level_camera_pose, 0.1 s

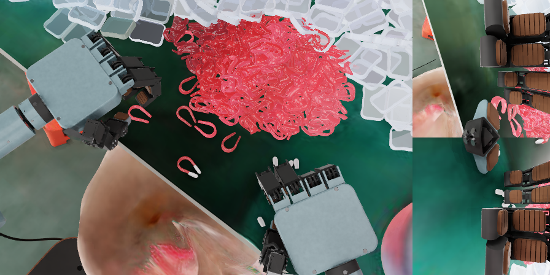R 111 748 156, -5 99 16, -3 16 -99, 26, tips -72 -77 104, -74 -111 111, -52 -124 110, -14 -82 62, 5 -92 54. L -102 727 307, 18 98 2, 53 -11 84, 17, tips -69 82 100, -72 115 108, -44 111 100, -12 82 61, 8 92 52. Camera 756, 1 94 33, 100 -1 0
R528687289495599516497516401026t500500500i500500500m500500500r500500500l500500500 L474682327518598502553489584017t500500500i500500500m500500500r500500500l500500500

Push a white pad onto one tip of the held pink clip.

R527687289495599516497516401029r500500499l500500499 L474682327518598502553489584015l500500501
